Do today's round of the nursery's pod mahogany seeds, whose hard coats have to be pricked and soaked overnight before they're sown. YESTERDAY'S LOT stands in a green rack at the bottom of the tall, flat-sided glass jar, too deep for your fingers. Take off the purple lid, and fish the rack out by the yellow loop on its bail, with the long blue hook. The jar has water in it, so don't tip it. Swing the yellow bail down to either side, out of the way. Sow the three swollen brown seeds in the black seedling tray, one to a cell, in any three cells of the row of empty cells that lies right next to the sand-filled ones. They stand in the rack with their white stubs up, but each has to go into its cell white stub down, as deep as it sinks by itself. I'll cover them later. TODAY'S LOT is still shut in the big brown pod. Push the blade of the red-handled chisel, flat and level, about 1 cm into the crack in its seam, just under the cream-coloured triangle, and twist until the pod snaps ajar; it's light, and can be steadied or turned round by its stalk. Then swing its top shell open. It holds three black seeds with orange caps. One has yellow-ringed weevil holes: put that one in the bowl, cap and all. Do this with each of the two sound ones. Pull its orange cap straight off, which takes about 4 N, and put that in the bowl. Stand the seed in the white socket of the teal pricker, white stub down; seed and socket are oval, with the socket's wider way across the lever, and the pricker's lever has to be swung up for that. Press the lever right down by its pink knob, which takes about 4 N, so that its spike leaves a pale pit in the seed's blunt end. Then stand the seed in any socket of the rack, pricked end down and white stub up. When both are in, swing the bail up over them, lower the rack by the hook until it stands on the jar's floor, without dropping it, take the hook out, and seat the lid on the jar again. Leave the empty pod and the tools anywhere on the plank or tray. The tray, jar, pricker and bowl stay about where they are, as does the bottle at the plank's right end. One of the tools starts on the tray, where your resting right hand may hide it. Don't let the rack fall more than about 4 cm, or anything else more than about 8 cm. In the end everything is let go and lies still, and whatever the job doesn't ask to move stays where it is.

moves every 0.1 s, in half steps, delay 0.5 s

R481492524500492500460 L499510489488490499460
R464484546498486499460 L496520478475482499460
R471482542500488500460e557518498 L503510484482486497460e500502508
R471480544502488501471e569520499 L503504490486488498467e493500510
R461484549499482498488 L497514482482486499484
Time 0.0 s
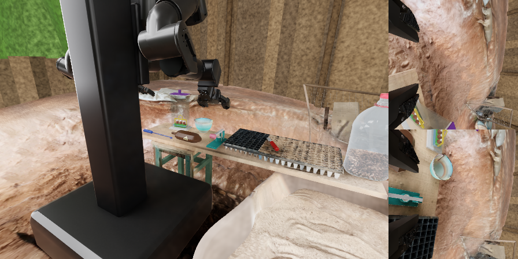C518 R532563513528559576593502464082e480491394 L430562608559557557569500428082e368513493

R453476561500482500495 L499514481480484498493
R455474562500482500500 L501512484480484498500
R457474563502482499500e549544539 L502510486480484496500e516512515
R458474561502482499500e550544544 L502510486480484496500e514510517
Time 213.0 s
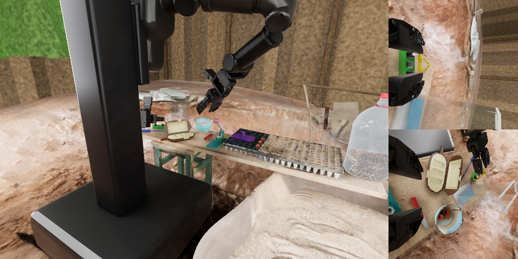C518 R515572524464576554583499556060e569467431 L442594576515528595599500485041e376520515

L483500495474480476500
L485502496474480476500
L485502496474480476500
L487500496474480476500
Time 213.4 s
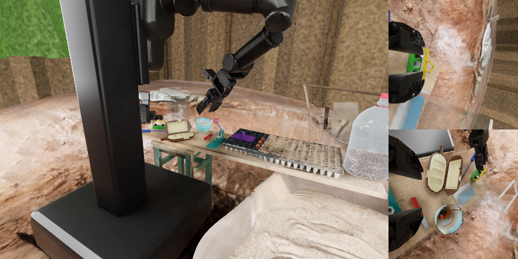C518 R515572524464576554583499556060e569467431 L440593573510540591599486495035e372518513

L485500494474480476500
L485500496474482476500
L485500496473482478500
L484498497475480478500e471480498
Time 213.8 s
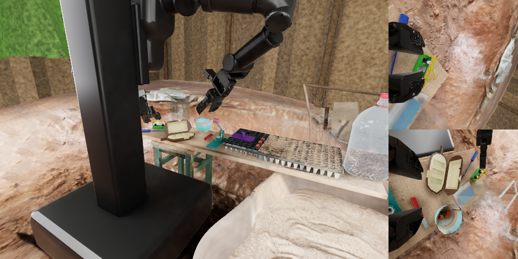C518 R515572524464576554583499556060e569467431 L436595571505558581594469516035e366515512

L487498496476480476500e473480494
L483502493474480476500
L484502497473480478500
L484500499473480478500
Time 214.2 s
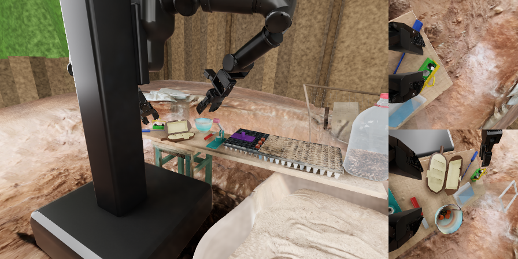C518 R515572524464576554583499556060e569467431 L432596569506573568584460536035e360512514

L485498500476480476500
L484498497473480478500
L485500496473480478500
L484498499475480478500
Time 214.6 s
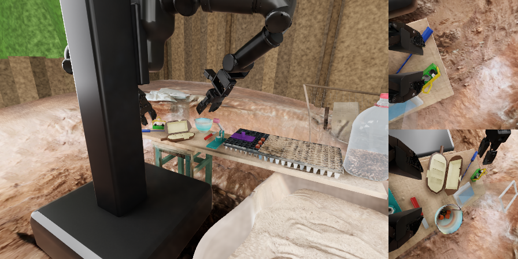C518 R515572524464576554583499556060e569467431 L430597568510584554570456556035e354507515

L482500497475480478500
L483498501475480478500
L481500501475482478500
L481498501475482478500e481478478
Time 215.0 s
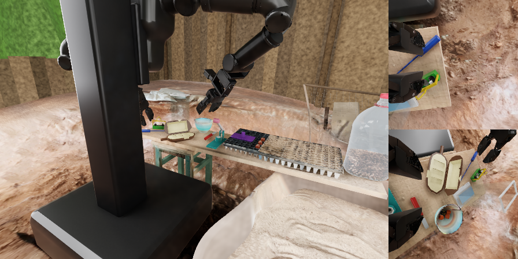C518 R515572524464576554583499556060e569467431 L428598566517590540556458571035e349503516

L479502500473480478500e487484473
L479504502473478478500
L477504502475478480500
L484502504486486490500
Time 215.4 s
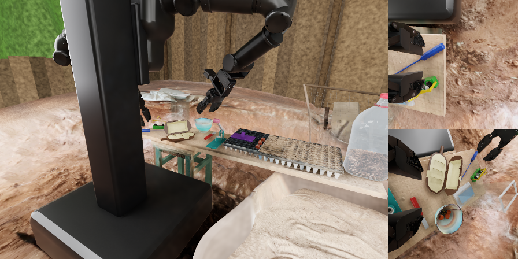C518 R515572524464576554583499556060e569467431 L425599564530593523536466587035e343496515

L487502501486488490500
L489502495478486481500e514516460
L484504499485488487500e520522454
L484504504485484487500
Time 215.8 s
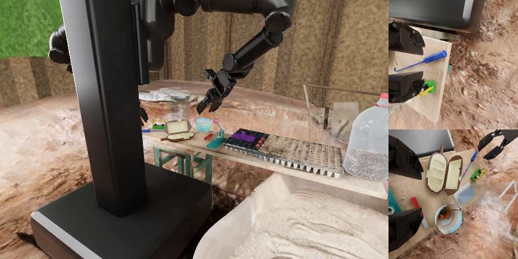C518 R515572524464576554583499556060e569467431 L422599564543590510519480596035e341494512

L490502499478484481500
L487504502485488487500e526526468
L492500506495494496500e523522469
L500498506
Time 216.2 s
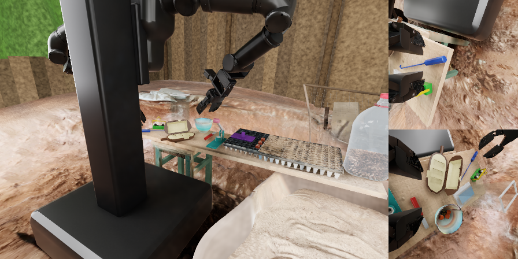C518 R515572524464576554583499556060e569467431 L420600563551586503510490599035e342495507

L500498506
hold
hold
hold
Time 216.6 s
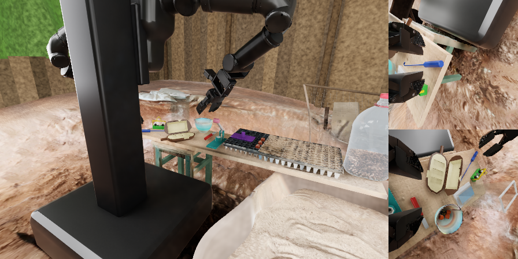C518 R515572524464576554583499556060e569467431 L419600561558581498502501600035e345498502

hold
L504518499
L509534498502500501500
L507532496e534530483
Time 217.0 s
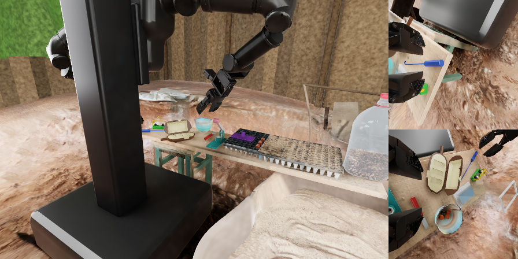C518 R515572524464576554583499556060e569467431 L419600562558582499501500600035e347499501

L509524496e538532478
L508520502
L505518506
L504512501
L504510499e522514490
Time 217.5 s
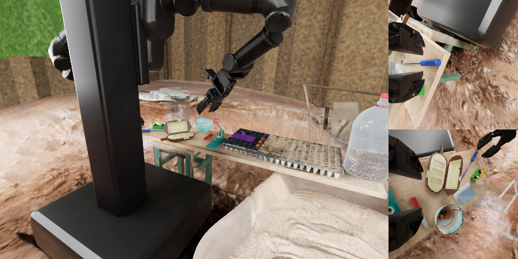C518 R515572524464576554583499556060e569467431 L420604562557582499502500600035e349502501

L504512499e524518488
L506514502
L503514503
L504512501
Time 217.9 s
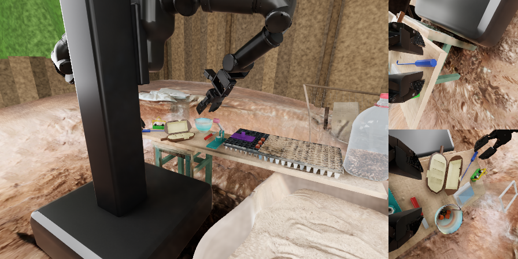C518 R515572524464576554583499556060e569467431 L421607562558582499501500600035e354506499

L502506499
hold
L500500500500502500465
L498500499499502502465
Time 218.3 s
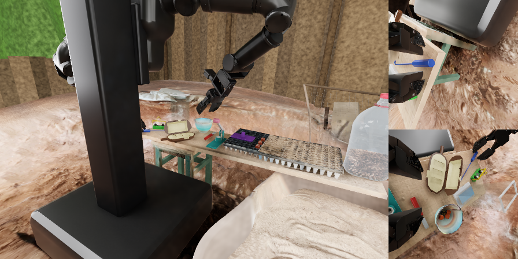C518 R515572524464576554583499556060e569467431 L422610562558582500501499600035e357508498

L498502499499500502474e510506493
L498502499500500500484e512506489
L500502500500500500484
L498502499499500502484
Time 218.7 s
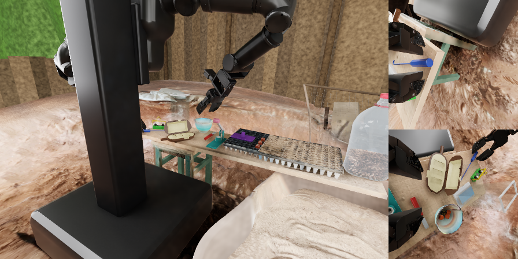C518 R515572524464576554583499556060e569467431 L422610562558582499502500600027e357508498

hold
hold
L500472500504502501490
L501442502505504504490
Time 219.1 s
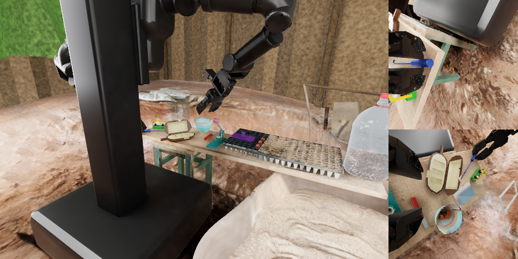C518 R515572524464576554583499556060e569467431 L423610562558582499502499600017e358509497

L511422512516512509490
L515420521525520514490
L519418522529524515490
L519420520529524517490
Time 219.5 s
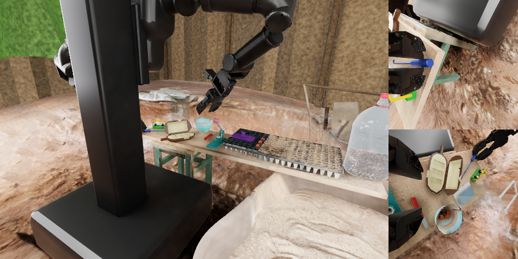C518 R515572524464576554583499556060e569467431 L422609562557582500502499600017e357508497

L520420516529522517490
L522420519529522517490e490490497
L520420518527524516490e491492502
L521418523529524515490
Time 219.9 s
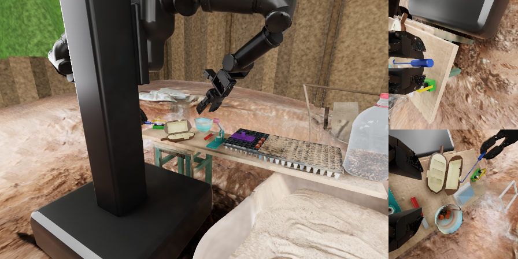C518 R515572524464576554583499556060e569467431 L424595565551586505512487598017e354504494

L519420522529522515490
L520422518527522516490
L520426518527524514490
L521426523530526513490
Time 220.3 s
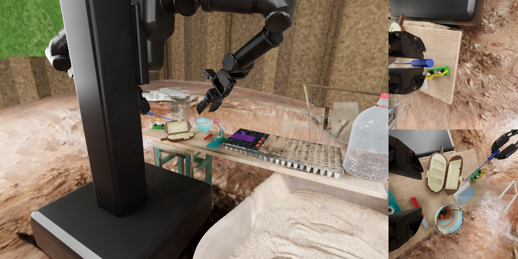C518 R515572524464576554583499556060e569467431 L428580569541590515531470590017e350501494

L518434518530526513490
L516438515528528512490
L513446512526528510490
L510448515526528510490e481478515
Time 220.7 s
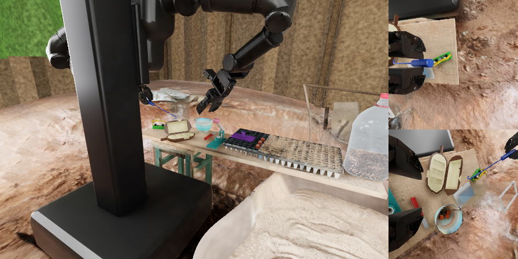C518 R515572524464576554583499556060e569467431 L432562574534590529551457574017e347498499

L509454513526528510490e480474513
L508458515527530508490
L507464510525530507490
L504466509525530507490
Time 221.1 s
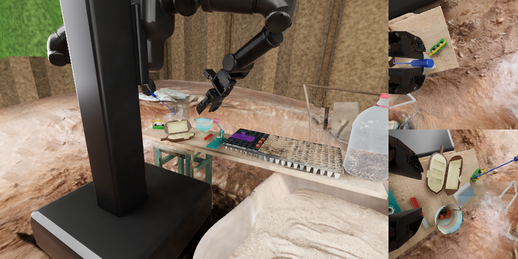C518 R515572524464576554583499556060e569467431 L435550577534585540568449553017e342495505

L504470507525532507490
L502474507523532507490
L502478507523532507490e483464501
L500482508523532507490e486468498
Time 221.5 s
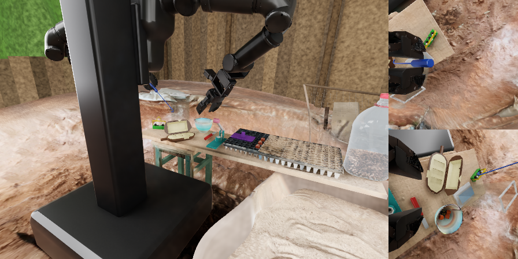C518 R515572524464576554583499556060e569467431 L438542580539579547579445527017e337488509

L498486508521532506490
L496490507521532506490
L496492507522532504490
L494496507520532504490
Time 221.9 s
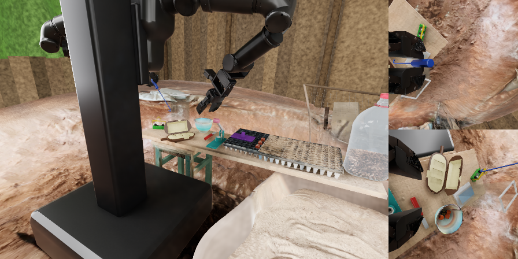C518 R515572524464576554583499556060e569467431 L440537580548573549584445498017e333479512

L494500505519532506490
L494500505519534506490
L495500503520534504490
L494502507520532504490
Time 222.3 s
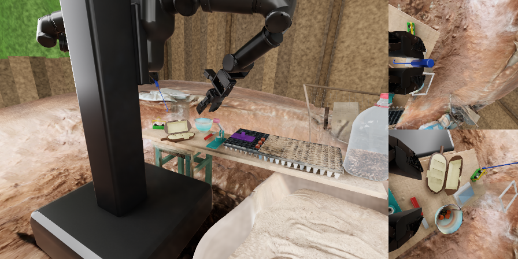C518 R515572524464576554583499556060e569467431 L442534581559566546580449470017e330472513

L494502505520532504490
L494502505520534504490
L494502505519534506490
L496502505519532506490
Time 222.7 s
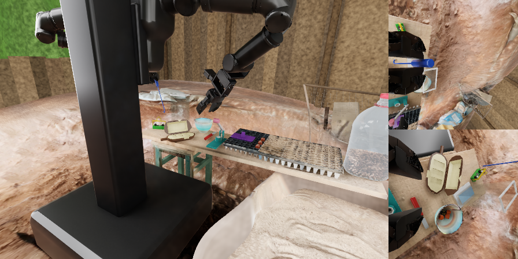C518 R515572524464576554583499556060e569467431 L443533580568562539571454447017e329468514

L498500506518534503490
L496502505518534503490
L496500507520532504490e503500520
L498500506520532502490e503502520
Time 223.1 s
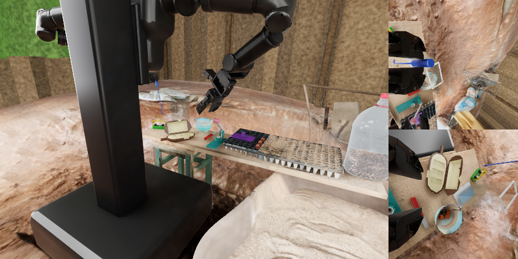C518 R515572524464576554583499556060e569467431 L443533579577558526553465423017e329466518

L500498508520532502490
L498502506520532504490
L500500506520534502490
L500500506518534501490
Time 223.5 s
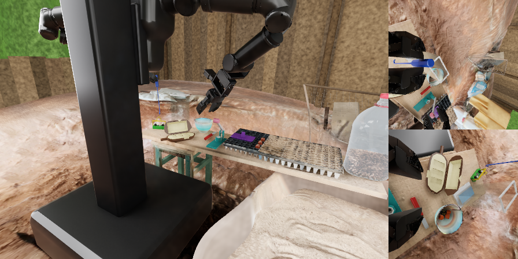C518 R515572524464576554583499556060e569467431 L443534578582556512531476408017e329464523

L498500506518534501490
L499500504520534502490
L500500508512518501490
L500500508
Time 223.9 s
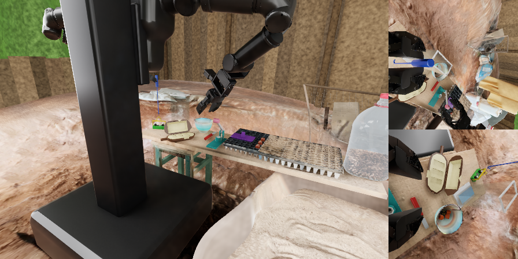C518 R515572524464576554583499556060e569467431 L444533578583556499506489401017e330463529

L498500506
L498498506
L498498506
L498498506
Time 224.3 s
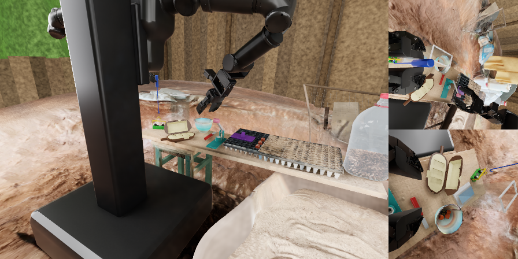C518 R515572524464576554583499556060e569467431 L444533578581557487485498401017e331462536

L498498506
L499500504
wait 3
R529498487500504500476 L496514493499502502490
R557494477500510500476 L494528484497504503490
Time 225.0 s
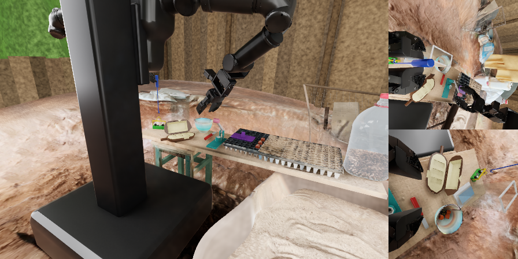C518 R515572524464576554583499556060e569467431 L444533578581557487485499401017e332461537

R554500478499510498481 L496524484495504503490
R550500479498508499492 L498528491
R557496475499510502500 L501534498
R575500470499514498500 L499540498
R570506466498514499500 L499530502
R566510465498514499500 L500520506
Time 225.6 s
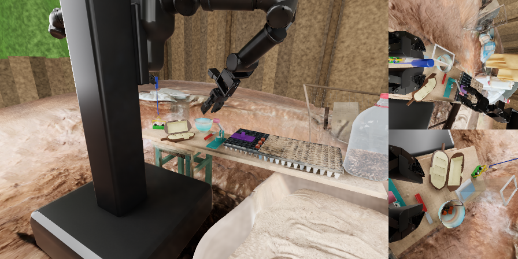C518 R523571521467576556585499552038e569463427 L443537577580558485483498401017e332461538

R569514464498514499500 L503512511
R565520463500512500500 L502504513
R565526461498512499500 L504500516
R564530458496514499500 L504498516
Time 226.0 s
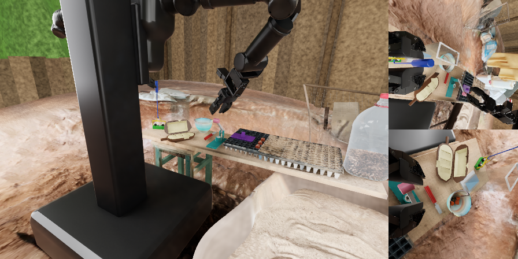C518 R534570516470576558589500546037e568458422 L443543577580558485483498401017e334460542

R563528462498514499500 L504490507
R564532458498512499500 L502482501
R562532458499512498500 L502476499
R559532461499512498500 L502470499
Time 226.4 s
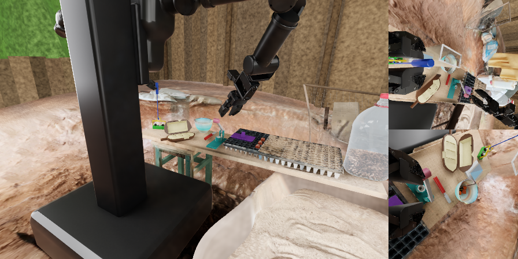C518 R545572511475576560592500539037e567455420 L443545580580558485483498401017e335460545

R559532461498512499500 L502464499
R541522472500510500500 L502470499
R519510485 L502460499
R503504497 L503444497
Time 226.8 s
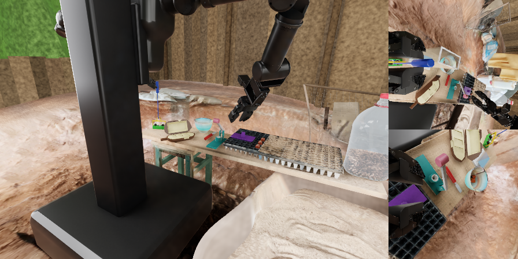C518 R557578503480576562595500531037e566456419 L444543581580559485483497401017e335460546

L508426494502502499490
L509422490502506499490
L509446492
L508446494501504496490
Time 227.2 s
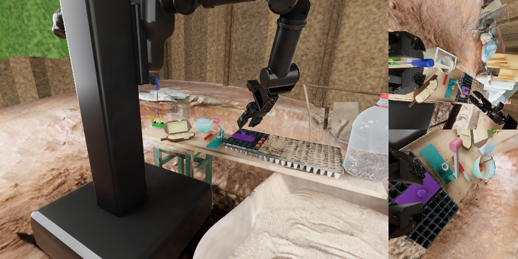C518 R567582498485576563597499524037e566457420 L443537581579559485483497401017e334461541

L506436487499506498490
L509436490
L509436492502506499490
L506430487500506500490
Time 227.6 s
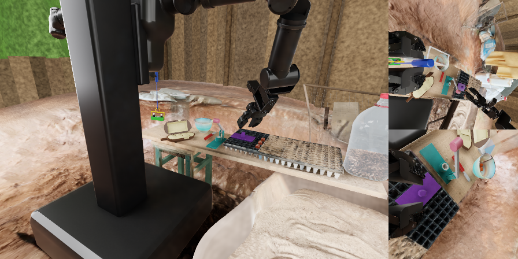C518 R567583498485576563597499524037e566458420 L444523580579559483481498402017e332461536

L507434490502506499490
L507436490502506499490
L508430488500506500490
L507436490501506498490e506504514
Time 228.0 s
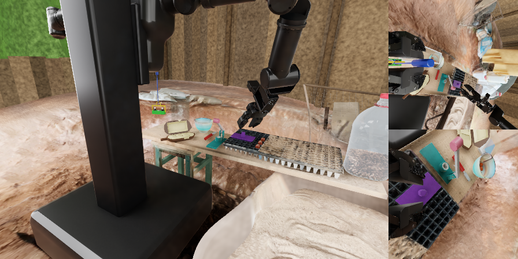C518 R567583498485576563597499523037e566458420 L445514578579558480478497403017e331461535

L512436489502508499490e508502521
L514432487500508500490
L514438487502508499490
L530448490502508499490
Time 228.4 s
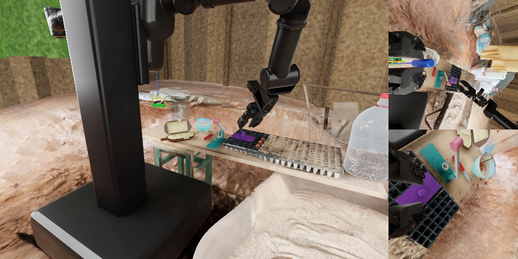C518 R567583497485576563597499523037e566458420 L446501575578558478475497403017e331461536

L545450488500508500490
L540458491502508501490
L549478497502508501490
L566494502500506500490
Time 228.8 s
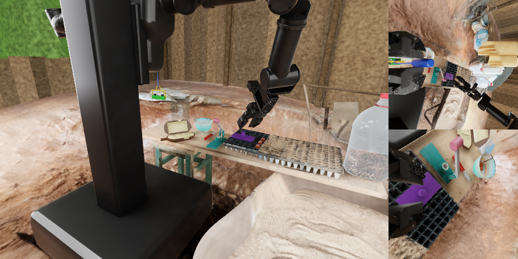C518 R567583497485576563597499523037e566458420 L448488573577558474470497405017e333459540

L559500498498506499490
L554502507498508501490
L554500516498506501490
L550502514500506500490
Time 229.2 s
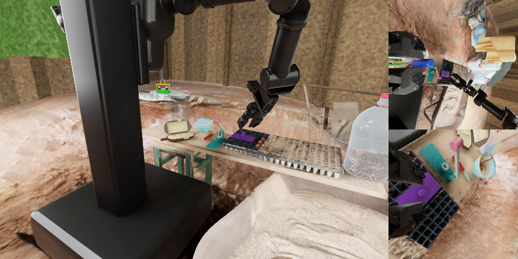C518 R567583497485576563597499523037e566458420 L456480572576558471466498406017e337453549

L533502509
L526502510
L524500511498504501490
L523502509
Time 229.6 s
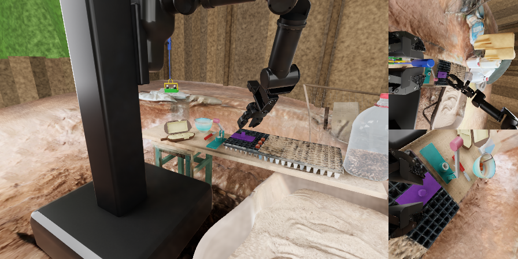C518 R567583497485576563597499523037e566458420 L469479574575558468462498408017e345445560

L519502507
L515500504
L515500506
L515500506500502500490
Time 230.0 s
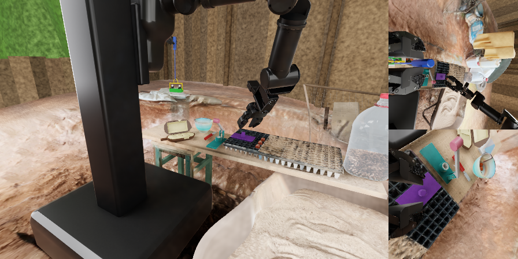C518 R567583497485576563597499523037e566458420 L475479577574558466460498409017e350441566

L515500504
L512500503
L506500500
hold
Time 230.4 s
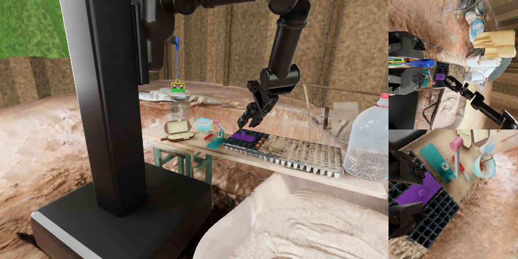C518 R567583497485576563597499523037e566458420 L478479578573559465459498409017e353439569

hold
hold
hold
hold
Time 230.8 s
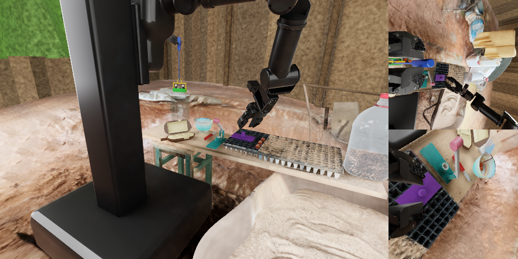C518 R567583497485576563597499523037e566458420 L480479580573559465458498409017e356438570

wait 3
R497520503 L500526500499500498490
R493542508498498499500 L498550499
R493544510 L494564500
R499534510 L497560497
R502528507 L499566498
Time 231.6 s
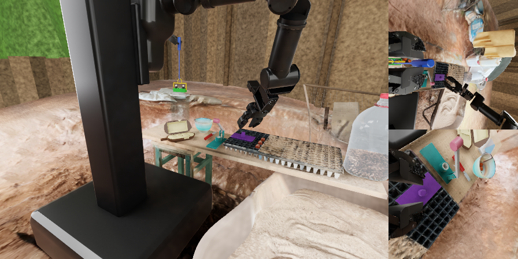C518 R567583497485576563597499523037e566458420 L480479579573559465458497409017e356438570

R500524508 L497574497
R500520506 L496568499
R501510504 L496568499
R502504501 L498572499
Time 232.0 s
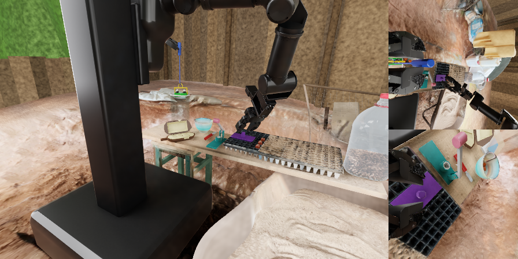C518 R565589500485576563597500524037e567463423 L480488580574557465458498409017e355441571

L497580497
L497550497
R502500499500500500464 L497550497
R502500499500500500464 L499560502
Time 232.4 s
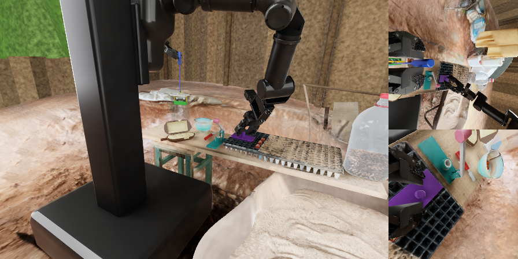C518 R565594501485576563597500524037e567467426 L480501579574557465458498409017e356444571

R500500500500500500473 L496580499
R500500500500500500484 L497552497
R500500500500500500483 L497550495
R500500500500500500483 L500562500
